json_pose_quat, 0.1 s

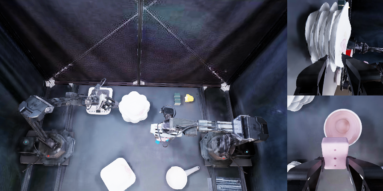R 34 -123 190, 4 10 -99, -9 -99 -10, 35. L 238 130 105, 7 -93 -37, 4 -37 93, 22. Camera -236 5 1243, 43 -3 -90, 1 -100 3
{"right": {"position": [0.034, -0.123, 0.190], "rotation": [0.050, -0.997, 0.048, -0.017], "gripper": 0.035}, "left": {"position": [0.238, 0.130, 0.105], "rotation": [0.560, 0.828, 0.036, 0.019], "gripper": 0.022}}

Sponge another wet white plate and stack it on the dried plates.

{"right": {"gripper": 0.000}, "left": {"position": [0.234, 0.121, 0.102], "rotation": [0.560, 0.828, 0.028, 0.017]}}
